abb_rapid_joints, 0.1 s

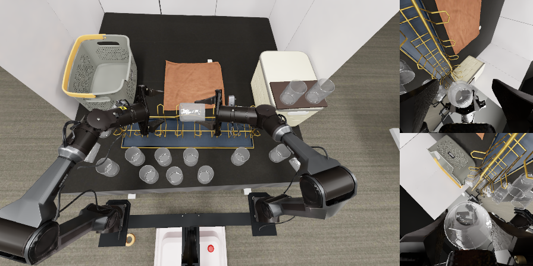R joints 16 90 -57 87 54 20, 326 -38 292, 28 92 -29, -70 -1 -71, 65. L joints -14 77 -60 -51 37 -52, 339 100 308, 55 -64 -54, 65 -9 75, 97. Camera 0 0 850, 40 -6 -92, -5 -100 4
T_ROB_R: MoveAbsJ [16.4,89.9,-57.5,87.1,54.3,19.7], vmax, fine, tool0;
T_ROB_R: g_MoveTo 65.1;
T_ROB_L: MoveAbsJ [-14.4,76.9,-60.3,-50.6,36.6,-52.2], vmax, fine, tool0;
T_ROB_L: g_MoveTo 97.1;

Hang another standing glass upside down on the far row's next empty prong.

T_ROB_R: MoveAbsJ [16.8,89.2,-58.6,89.4,54.8,18.3], vmax, fine, tool0;
T_ROB_R: g_MoveTo 54.5;
T_ROB_L: MoveAbsJ [-17.7,77.0,-60.2,-50.2,33.9,-56.3], vmax, fine, tool0;
T_ROB_L: g_MoveTo 98.0;
